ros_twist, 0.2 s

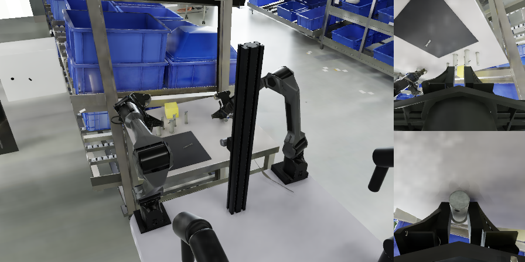R 421 -197 19, 69 -8 -72, 2 100 -10, 19. L 228 232 179, 52 -38 -76, 58 81 0, 15. Camera -811 448 870, 77 -31 -56, -38 -93 0

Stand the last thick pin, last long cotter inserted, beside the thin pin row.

right_twist: {linear: {x: 0.008, y: -0.005, z: 0.048}, angular: {x: -0.92, y: 0.06, z: 0.72}}
right_gripper: {position: 0.000}
left_twist: {linear: {x: 0.000, y: 0.000, z: 0.000}, angular: {x: 0.00, y: 0.00, z: 0.00}}
left_gripper: {position: 0.016}
